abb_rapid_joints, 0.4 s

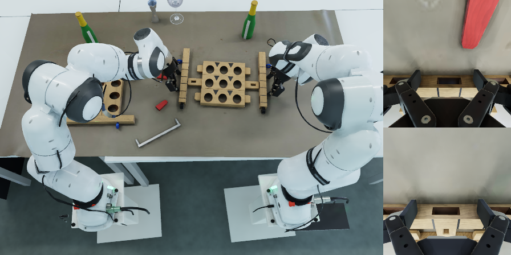R joints 3 2 -3 -145 35 143 66, 457 -352 9, 3 34 -94, -100 8 0, 87. L joints -31 18 -7 -123 -30 147 -94, 487 55 8, -3 -34 -94, 100 -7 0, 87. Camera -228 -16 1160, 39 1 -92, -1 -100 -2
T_ROB_R: MoveAbsJ [2.8,1.5,-3.2,-144.7,35.3,142.6,66.3], vmax, fine, tool0;
T_ROB_R: g_MoveTo 87.2;
T_ROB_L: MoveAbsJ [-30.8,17.6,-6.7,-123.3,-29.9,147.4,-94.1], vmax, fine, tool0;
T_ROB_L: g_MoveTo 87.4;

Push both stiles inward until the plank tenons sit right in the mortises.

T_ROB_R: MoveAbsJ [3.3,1.7,-2.6,-144.8,35.8,143.3,66.8], vmax, fine, tool0;
T_ROB_L: MoveAbsJ [-31.5,18.8,-6.6,-121.9,-29.2,147.4,-95.1], vmax, fine, tool0;
T_ROB_L: g_MoveTo 87.2;
